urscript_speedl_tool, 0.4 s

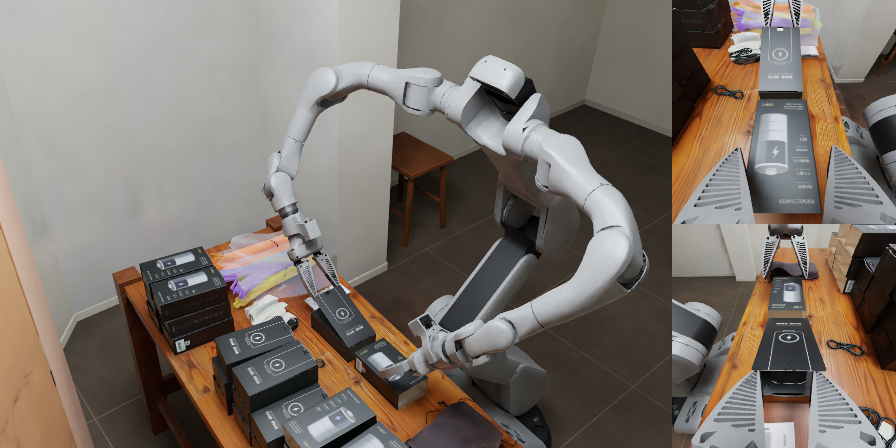R -29 1239 1469, 42 71 -56, -80 0 -60, 67. L 169 1261 1211, -39 75 54, 80 -1 60, 113. Base. Head 0 49. Camera 1353, 0 56 83, 100 0 0

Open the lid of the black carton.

speedl(in_tool([0.035, -0.010, -0.020, 0.02, -0.01, 0.00]), a=5) # right
rq_move(114) # right
speedl(in_tool([0.013, -0.019, -0.007, 0.02, 0.01, 0.03]), a=5) # left
rq_move(12) # left
set_base([0.000, 0.000, 0.000])
set_head([0.00, 0.00])
